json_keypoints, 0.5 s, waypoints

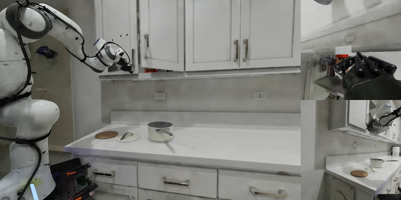R 610 261 540, 85 26 -45, -29 96 1, 0. Camera 94 -683 356, 60 80 -5, 80 -60 -2
{"arm": {"points": [507.6, 229.8, 593.5, 613.0, 251.9, 539.6, 607.2, 271.0, 539.8]}}

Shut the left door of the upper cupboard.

{"arm": {"points": [512.4, 232.8, 609.4, 619.5, 254.8, 558.8, 613.7, 273.9, 558.8]}}
